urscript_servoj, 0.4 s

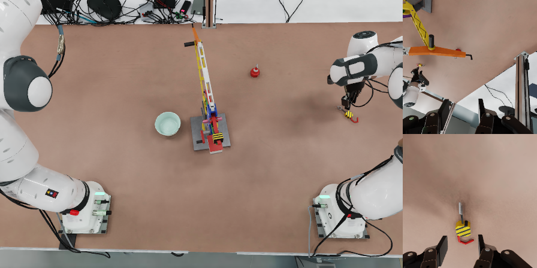R joints 24 19 -30 -133 -12 132 -42, 433 -646 67, -30 -29 -91, 71 -70 -1, 47. L joints -20 20 7 -73 -43 108 -130, 675 201 502, 13 -66 -74, 85 46 -27, 44. Camera -124 9 1060, 38 3 -93, 2 -100 -3
servoj([0.4111, 0.3288, -0.5249, -2.3204, -0.2150, 2.3024, -0.7311]) # right
rq_move(120) # right
servoj([-0.3531, 0.3539, 0.1199, -1.2678, -0.7528, 1.8788, -2.2622]) # left
rq_move(129) # left

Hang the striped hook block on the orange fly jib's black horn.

servoj([0.4110, 0.3299, -0.5257, -2.3340, -0.2197, 2.3133, -0.7296]) # right
rq_move(118) # right
rq_move(128) # left
